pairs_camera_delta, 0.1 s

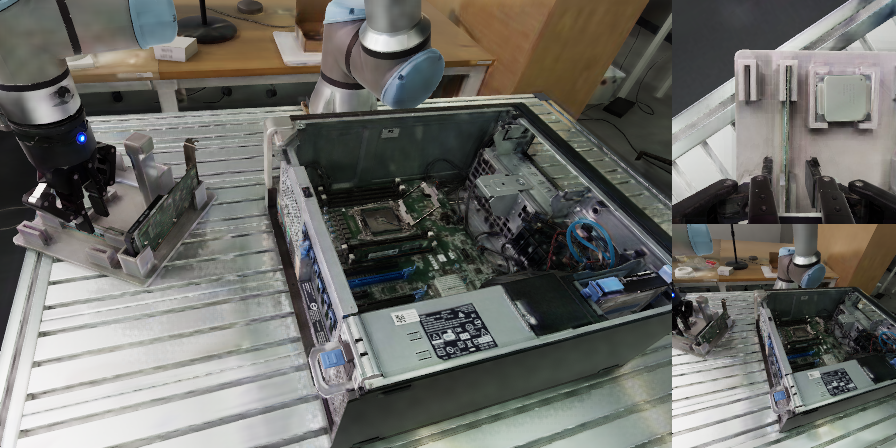R -350 -11 585, -12 69 71, 29 -66 69, 29. Camera 506, 12 -69 -72

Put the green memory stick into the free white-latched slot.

position x=-2 y=+11 z=+11 rotation rx=-0.1 ry=+0.0 rz=+0.1 grip=-1
